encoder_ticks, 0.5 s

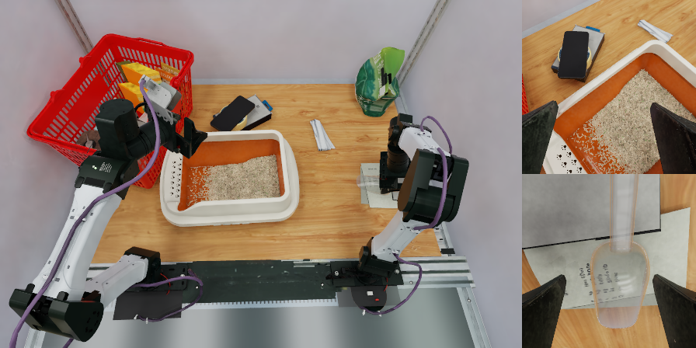R joints -16 99 64 -53 19 87, 286 -413 40, -6 -33 -94, -97 22 -1, 88. L joints -14 55 63 -24 24 6, 293 167 325, 75 -61 -27, -63 -78 3, 88. Camera -182 22 934, 48 -3 -87, -3 -100 2
1865,3172,2781,1443,2267,3035,88,1886,2677,2761,1773,2324,2118,88

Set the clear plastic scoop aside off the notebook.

1867,3172,2757,1456,2268,3042,88,1886,2677,2761,1773,2324,2118,88
